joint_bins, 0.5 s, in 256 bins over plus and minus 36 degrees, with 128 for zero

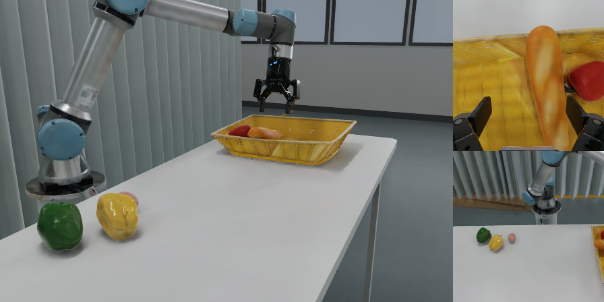R joints 171 -117 -75 -88 80 146, 277 596 135, 14 -19 -97, -90 -44 -4, 87. Camera 1364 -224 393, -83 49 -27, 51 86 0

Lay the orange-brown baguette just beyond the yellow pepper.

137 126 133 124 127 122 248
